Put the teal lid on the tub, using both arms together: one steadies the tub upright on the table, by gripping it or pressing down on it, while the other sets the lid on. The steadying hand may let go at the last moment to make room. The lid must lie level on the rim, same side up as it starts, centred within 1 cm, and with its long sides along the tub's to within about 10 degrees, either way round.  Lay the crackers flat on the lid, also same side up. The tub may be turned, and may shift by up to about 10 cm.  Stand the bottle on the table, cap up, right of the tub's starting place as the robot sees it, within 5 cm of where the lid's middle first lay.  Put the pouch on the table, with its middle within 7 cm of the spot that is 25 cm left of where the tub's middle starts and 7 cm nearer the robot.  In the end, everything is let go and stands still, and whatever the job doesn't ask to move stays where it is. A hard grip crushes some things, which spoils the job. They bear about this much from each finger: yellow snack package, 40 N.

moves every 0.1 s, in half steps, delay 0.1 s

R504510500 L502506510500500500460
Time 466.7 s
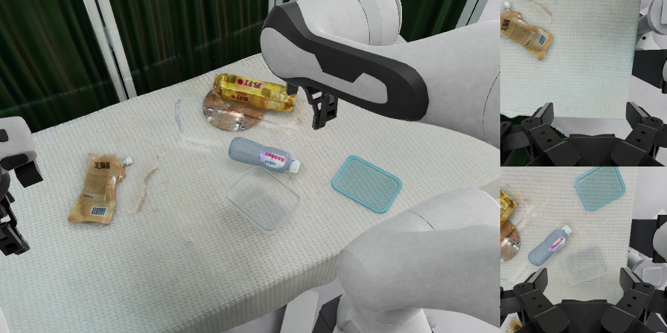C556 R528669399502600498548497412085e582584294 L415668338499600500548500412085e472584234

R508520502500502500500 L504514518500500500460
R519550503500504500500 L510532547500500500463
R531580504500508500500 L515552572498498499473
R550622507500512500500 L527582607499498497482
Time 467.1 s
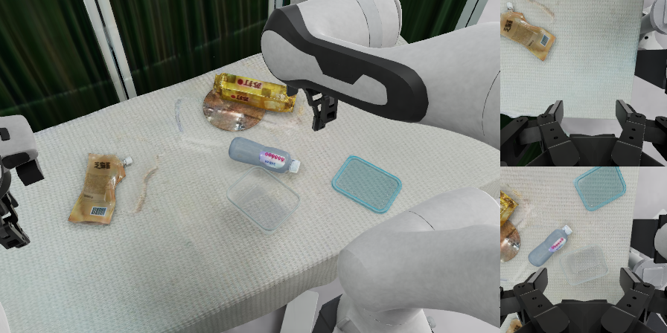C556 R529671399501600498547498412085e582584295 L415669340498600501548502412057e471583236

R563652509501514498500 L531602634497496496493
R572674509501516498500 L535616654496496496500
R574684508499516497500 L534622665494496495500
R572684507498516499500 L535624672494494495500
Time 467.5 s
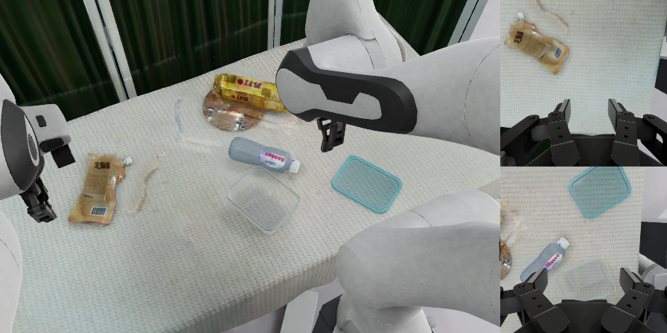C556 R536691401500600500540500409085e579582299 L419681357496600502547504412045e464577251

R572680507496516498500 L533626675495494493500
R565666508496514498500 L532626677495494493500
R561652508497512496500 L531628676496494496500
R552630508496508496500 L527626674495496497500
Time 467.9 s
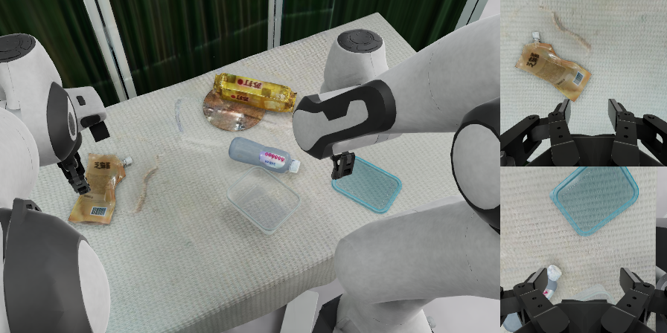C556 R545714402499600501532501405085e572577315 L424697379499600501549502413045e453577278

R546612507496506496500 L526626672496496498500
R535584506496504498500 L523616659
R528562507 L520608648
R518538509 L513592625
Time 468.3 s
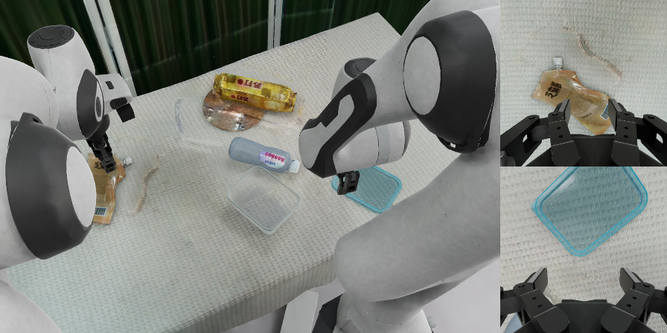C556 R551729402500600500528500404085e566575334 L429713401500600500549500413045e445585302

R512522508 L512576606
R505514507 L505556580
R504510504 L502542559499496502500
R504508502 L497526537
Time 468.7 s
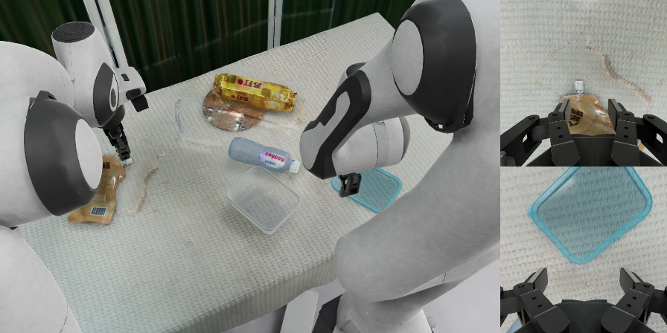C556 R552731402500600500527500404085e564576340 L432722415501600500550499413045e442594316

R504508502 L496516522
R504508502 L494512513
R504508502 L495510506
R504510502 L496510504
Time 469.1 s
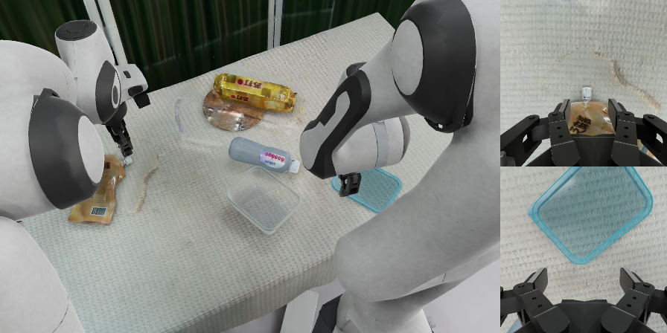C556 R552731403500600500527500404085e564576340 L432724418501600501550500414045e441596319

R504510500 L496510503
R504508502 L496510503
R502508501 L496510503
R502506501 L496510503
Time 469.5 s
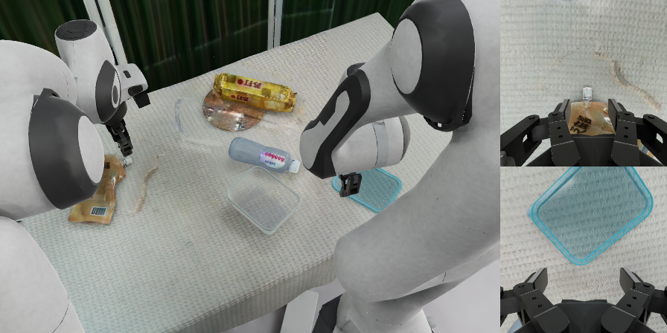C556 R552732403500600500528500404085e564576340 L432724418501600501550500414045e441596319

R502506501 L496510503
R502506501 L496510503
R502506501 L497508501
R502506501 L497504501
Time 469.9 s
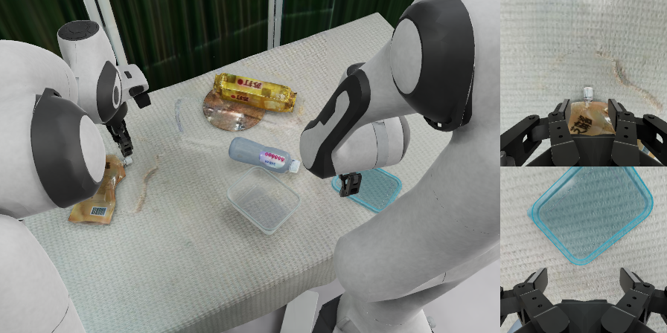C556 R553732403500600500528500404085e564576340 L431725419500600500551500414045e441597320

R502506501
R502506501
R500504500
hold
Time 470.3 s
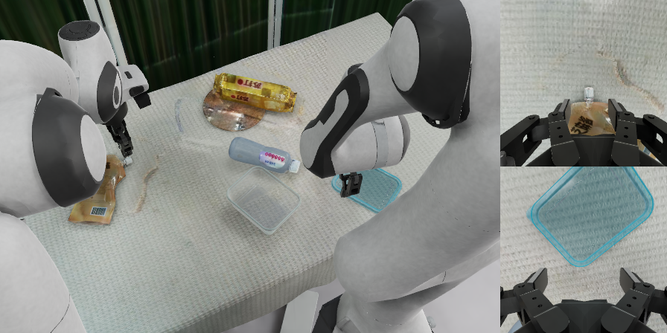C556 R553732403500600499528499404085e564576341 L431725419500600500551500414045e441597320

hold
hold
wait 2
R498504499 L503510499
R498512499 L503520499500498500500
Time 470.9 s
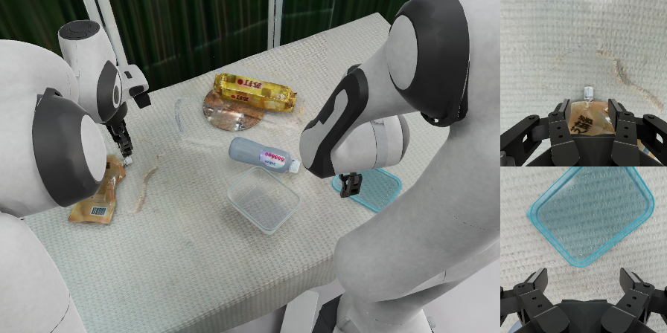C556 R553733403500600499528500404085e563577342 L431725418500600499551499414045e441598321

R501526498500498500500 L503544499500494500500
R502540496498496499500 L504566502500492500500
R502548496499494497500 L502570505503494499500
R504552497499494497500 L503568508504496500500
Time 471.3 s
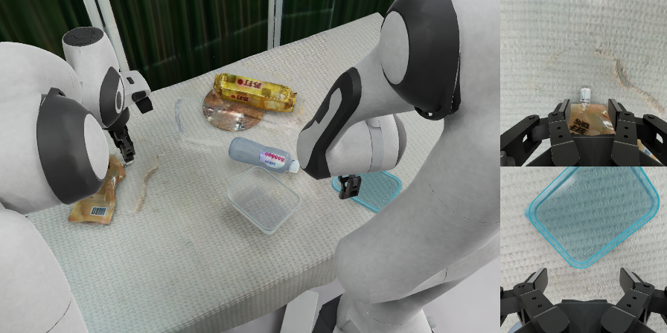C556 R553735403499600500528500404085e562577346 L431731417500600497553498415045e441599322

R501544498 L502552510
R500534500 L499538511
R501522503 L498520513
R503510504 L498508513
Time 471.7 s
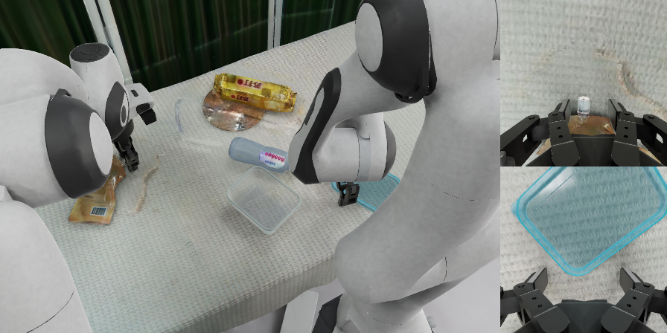C556 R553741402501600500530500405085e557580354 L432739417500600497554498416045e440603326

R503504504 L499502511504498500460
R503500504 L499500511504498500460
L500502509504500500460
L499502506504500500468
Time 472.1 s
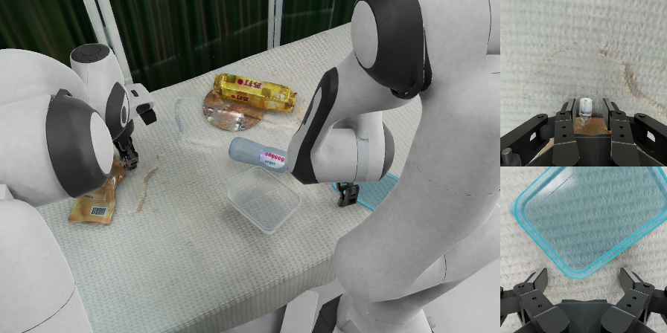C556 R553742402501600500531499405085e557581356 L432739418500600497555498416022e440604326

L499502506504500500478
L500504504504500500484
L500504504504500500485
L500504504504500500485
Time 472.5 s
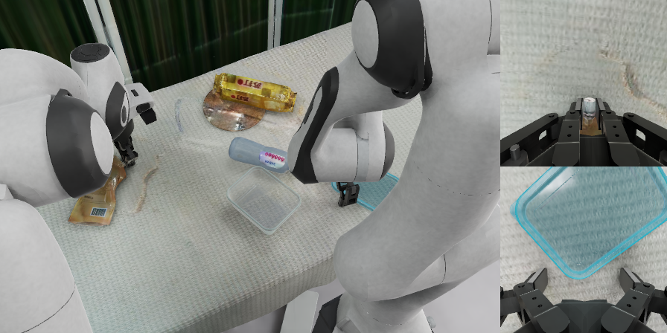C556 R553742402501600500531500405085e557581356 L432739418500600497555498416015e440604326

L500504504
L500504504
L500504504
L501504503
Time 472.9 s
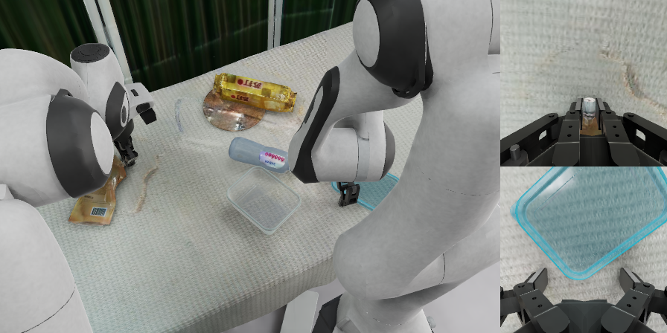C556 R553742402500600500531500405085e557581356 L432739418500600498555499416015e440604326

hold
L503504499
L502504496
L502504496
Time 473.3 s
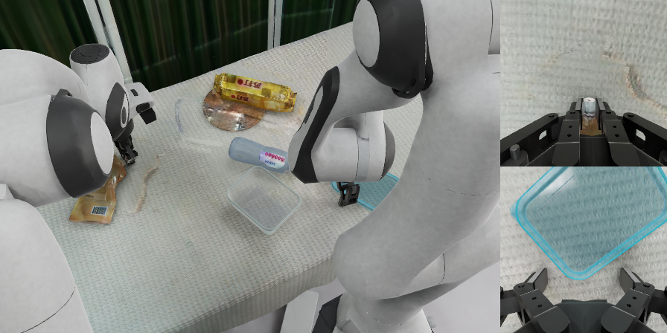C556 R553742402500600500531500405085e557581356 L431739419500600499555500416015e440604326

L502494496
L502484496
L502464496
L502444496
L502438496
L504436493
L504448488
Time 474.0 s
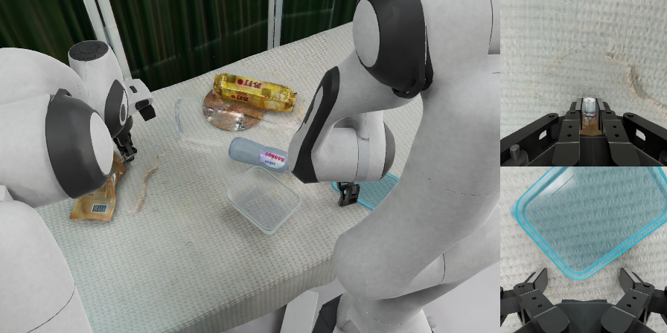C556 R553742402500600500531500405085e557581356 L431736420499600501555502416015e441603326

L506460483
L508468479495500497490
L508474479493500496490
L508474479493500496490
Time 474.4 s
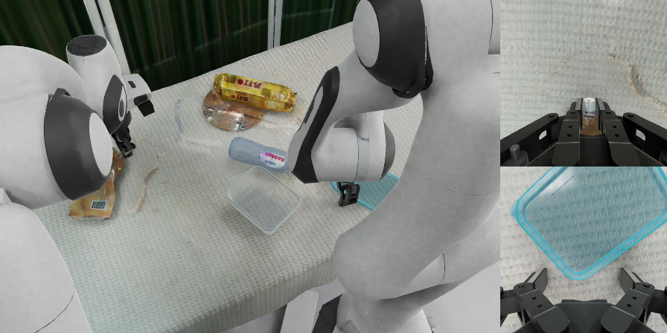C556 R553742402500600500531500405085e557581356 L431734421499600502555503416015e441602325

L507472481495500497490
L507472481495500497490
L507472481495500497490
L507472481495500497490
L507472481495500497490
L507472481495500497490
L508474484
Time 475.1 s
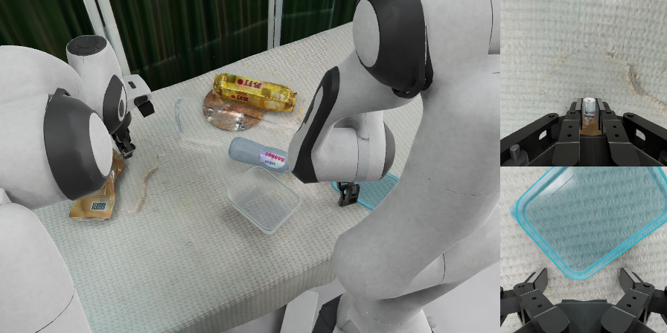C556 R553742402500600500531500405085e557581356 L431734420499600501555502416015e441601324

L508478488
L505488494
L502498496
L498504499
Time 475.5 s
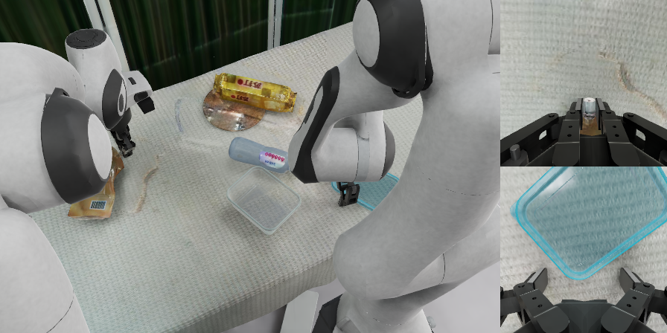C556 R553742402500600500531500405085e557581356 L432730418499600499555500416015e442599322

L498508499
L499506502
L499506502
L498506504
L498506504
L498506504
L498506504
L498506504
R504500502500504500500 L504506496501502498490
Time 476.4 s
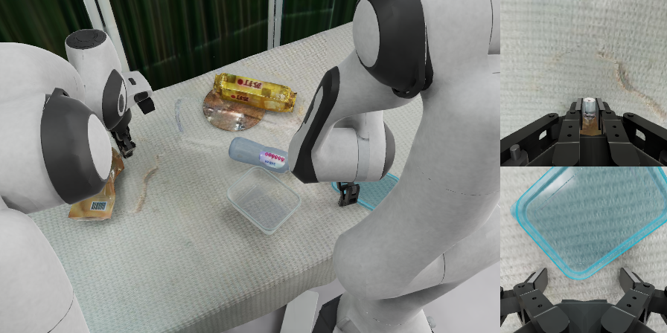C556 R553742402500600500531500405085e557581356 L432730418499600499555500416015e442599322

R510500503500508500500 L511506487501506498490
R519500507500518500500 L529506465501514498490
R529500510500526500500 L543502445501520498490
R540502513500538500500 L562500421503526499490
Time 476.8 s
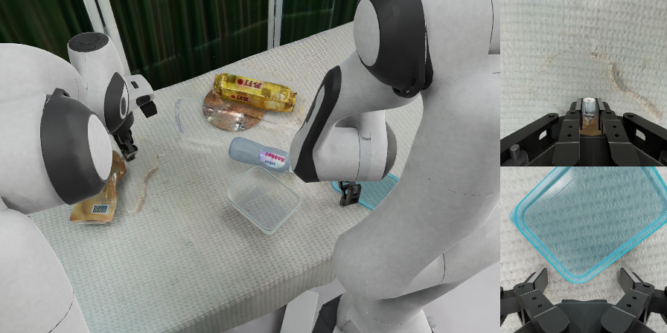C556 R555742403501600500527500404085e558581356 L434731415500600498552498415015e442598321

R552502517499546502500 L574496401504532500490
R564504519497554501500 L580494388504536500490
R571504520497560501500 L582492380505538503490
R574506517497564501500 L582492380505538503490
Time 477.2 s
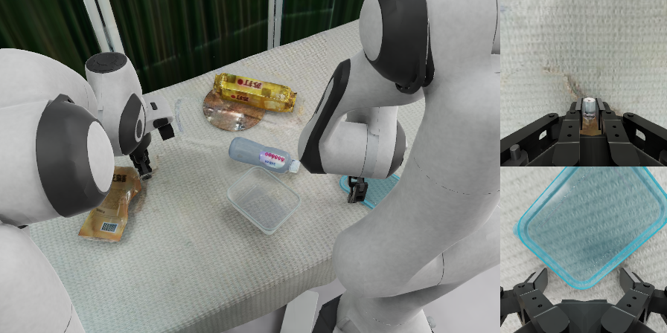C556 R564741405501600501503501400085e560581356 L448732400502600497538497407015e446592314

R575508515497566501500 L580490381505538503490
R575510511497564501500 L580490384506540505490
R577510507496564503500 L580490385507540504490
R574510504496560503500 L581492386507540504490
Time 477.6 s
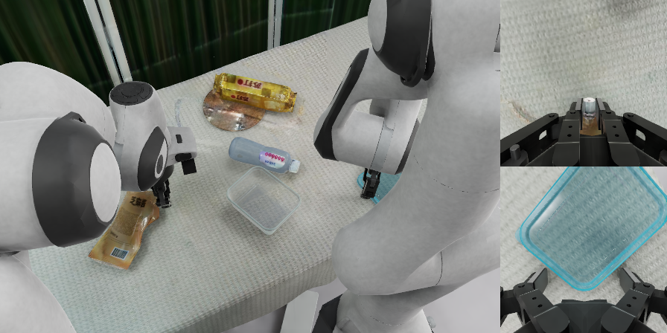C556 R574741407501600501476501403085e562581357 L459733385502600497523496403015e450586307

R573510501496556503500 L581492386507540504490
R564510498496548503500 L582492389507540504490
R555510496496542503500 L583490392508540502490
R538510495496530503500 L581490395508538502490
